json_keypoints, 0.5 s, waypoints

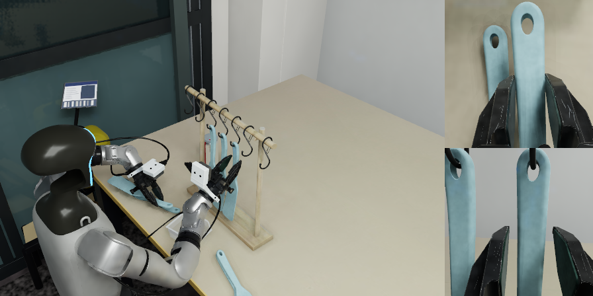R 435 -47 246, 87 8 48, 9 -100 1, 31. L 298 145 50, 16 -63 -76, -97 -25 0, 20. Camera -218 -757 957, 54 62 -57, 76 -65 0
{"right": {"points": [329.9, -56.7, 188.7, 432.2, -21.0, 246.3, 437.0, -72.0, 246.6]}, "left": {"points": [278.0, 221.3, 141.2, 278.3, 140.3, 50.4, 317.2, 150.6, 50.3]}}

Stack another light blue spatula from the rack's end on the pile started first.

{"right": {"points": [331.6, -56.3, 192.8, 433.4, -19.6, 251.0, 438.7, -72.5, 250.8]}, "left": {"points": [277.4, 220.8, 140.2, 286.7, 142.1, 49.5, 306.1, 147.1, 49.3]}}
